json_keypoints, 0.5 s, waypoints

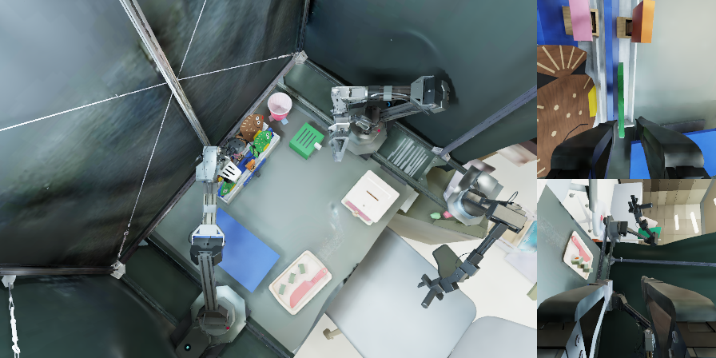R -4 -217 306, -64 74 -19, -10 15 98, 29. L 280 53 159, -23 5 -97, -97 -3 22, 19. Camera -40 195 1511, 14 -17 -97, -78 -62 -1
{"right": {"points": [73.5, -306.1, 328.2, -1.2, -220.8, 282.1, -6.3, -213.2, 329.8]}, "left": {"points": [306.8, 46.8, 275.9, 260.7, 52.5, 163.5, 298.8, 53.5, 154.7]}}

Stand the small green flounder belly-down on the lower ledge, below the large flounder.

{"right": {"points": [73.4, -306.2, 328.3, -1.2, -220.8, 281.7, -6.4, -213.2, 330.5]}, "left": {"points": [259.3, 93.7, 334.7, 216.3, 95.7, 220.4, 261.0, 96.1, 212.6]}}
